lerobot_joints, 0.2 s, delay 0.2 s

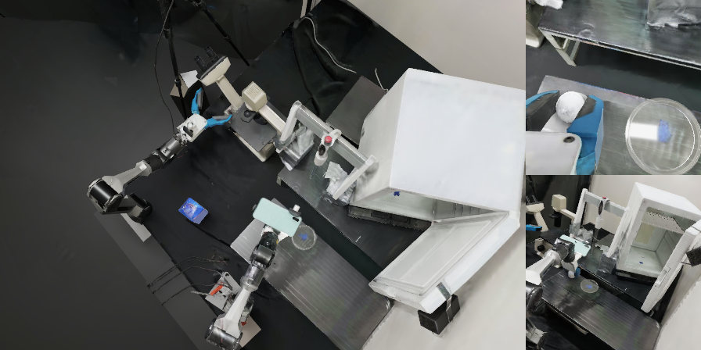R joints 18 72 -65 1 49 140, 347 124 17, 59 15 -79, 25 -97 0, 38. Camera 198 68 1409, 15 15 -98, 71 -71 0
{"j1.pos": 18.5, "j2.pos": 72.4, "j3.pos": -65.3, "j4.pos": 0.5, "j5.pos": 48.9, "j6.pos": 140.0, "grip.pos": 26}

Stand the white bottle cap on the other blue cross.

{"j1.pos": 19.0, "j2.pos": 72.5, "j3.pos": -65.3, "j4.pos": -0.2, "j5.pos": 49.4, "j6.pos": 140.8, "grip.pos": 43}
